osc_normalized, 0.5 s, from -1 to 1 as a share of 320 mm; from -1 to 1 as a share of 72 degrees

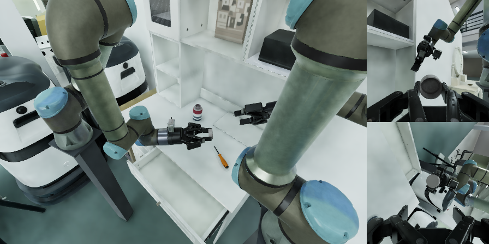R 309 -198 379, -18 87 -46, -50 31 80, 88. L 233 -109 313, 36 -92 14, -93 -36 0, 44. Camera -261 -226 870, 65 31 -70, 43 -90 0

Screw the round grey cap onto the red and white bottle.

[-0.137, 0.042, -0.137, 0.128, 0.333, 0.015, -1.00, 0.000, 0.000, 0.000, 0.000, 0.000, 0.000, 0.91]
